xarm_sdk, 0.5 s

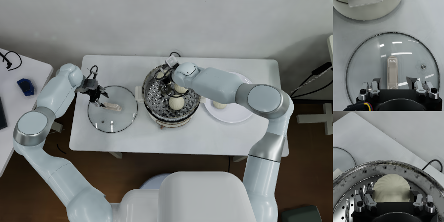R 631 47 214, 37 32 -87, 64 -77 0, 70. L 536 357 108, -5 -30 -95, -98 17 0, 55. Camera 76 22 1345, 32 1 -95, 2 -100 -1
right.set_servo_cartesian([631.0, 47.1, 213.9, -179.7, -29.4, 39.7])
right.set_gripper_position(667)
left.set_servo_cartesian([536.4, 357.0, 108.4, 180.0, -17.6, -100.0])
left.set_gripper_position(519)

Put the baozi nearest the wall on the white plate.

right.set_servo_cartesian([633.1, 37.4, 253.3, -180.0, -30.2, 39.7])
right.set_gripper_position(644)
left.set_servo_cartesian([536.5, 357.1, 108.5, 180.0, -17.6, -100.0])
left.set_gripper_position(522)
